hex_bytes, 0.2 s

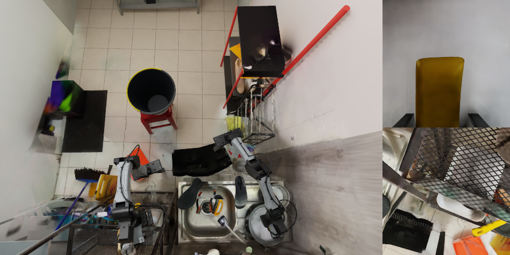R -248 1073 -271, 18 89 -43, -93 1 -37, 98. L 485 1323 -315, 15 89 -42, -96 3 -28, 37. Camera 1382, 0 98 22, 100 0 0

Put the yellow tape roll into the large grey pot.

8008008008008008000008028017F97FF8118006E3
